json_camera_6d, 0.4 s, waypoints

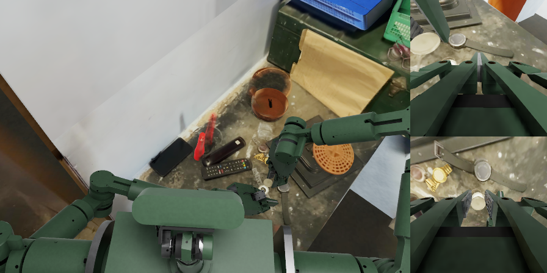R 239 155 1169, 0 54 84, 32 80 -51, 27. L 242 237 1180, 70 21 68, 25 82 -51, 0. Camera 1145, 0 -53 -85
{"right": {"position": [0.239, 0.155, 1.169], "rotation": [0.949, -0.266, 0.170, 0.315, 0.801, -0.509], "gripper": 0.027}, "left": {"position": [0.242, 0.237, 1.180], "rotation": [0.667, -0.532, -0.521, 0.252, 0.820, -0.514], "gripper": 0.000}}

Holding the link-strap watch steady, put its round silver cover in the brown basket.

{"right": {"position": [0.239, 0.136, 1.142], "rotation": [0.949, -0.266, 0.169, 0.315, 0.802, -0.508], "gripper": 0.023}, "left": {"position": [0.242, 0.237, 1.180], "rotation": [0.667, -0.532, -0.521, 0.252, 0.820, -0.514], "gripper": 0.000}}
